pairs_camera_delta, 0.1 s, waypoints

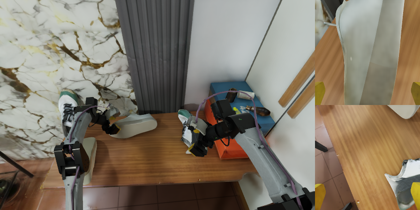R 157 150 694, -56 40 72, 38 -65 66, 94. L -245 111 959, 62 29 72, 47 61 -65, 94. Camera 872, -2 -69 -72

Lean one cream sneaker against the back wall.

R: position x=+0 y=-1 z=-1 rotation rx=+0.1 ry=-0.5 rz=-0.4 grip=-1 | L: position x=+10 y=+12 z=+21 rotation rx=-1.2 ry=+0.2 rz=-0.5 grip=+1
